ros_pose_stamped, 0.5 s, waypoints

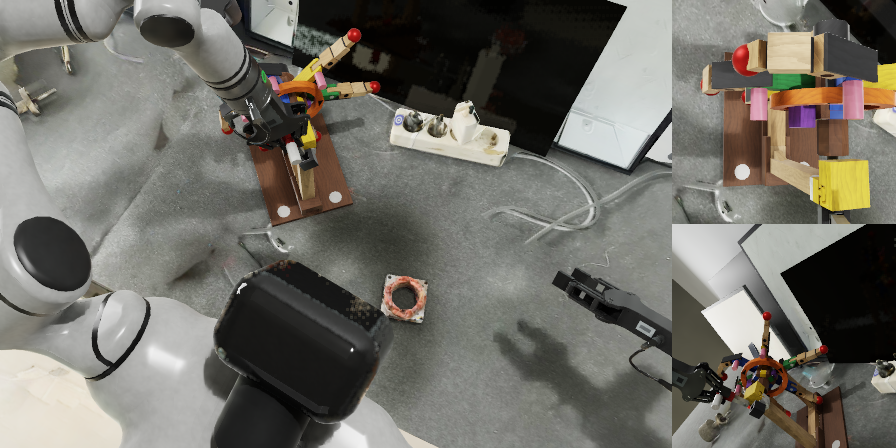R 340 -201 289, 23 90 -38, 60 -43 -67, 43. L 337 209 267, 22 -18 -96, 72 -64 28, 14. Camera 2 -65 1013, 32 19 -93, 51 -86 0
right_pose: {position: {x: 0.3404, y: -0.2012, z: 0.2888}, orientation: {x: -0.803, y: -0.210, z: -0.269, w: 0.489}}
right_gripper: {position: 0.0426}
left_pose: {position: {x: 0.3366, y: 0.2088, z: 0.2669}, orientation: {x: 0.903, y: 0.406, z: 0.063, w: 0.126}}
left_gripper: {position: 0.0138}

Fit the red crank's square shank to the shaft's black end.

right_pose: {position: {x: 0.3403, y: -0.2011, z: 0.2887}, orientation: {x: -0.804, y: -0.209, z: -0.269, w: 0.488}}
right_gripper: {position: 0.0430}
left_pose: {position: {x: 0.3377, y: 0.2046, z: 0.2571}, orientation: {x: 0.903, y: 0.407, z: 0.056, w: 0.128}}
left_gripper: {position: 0.0000}
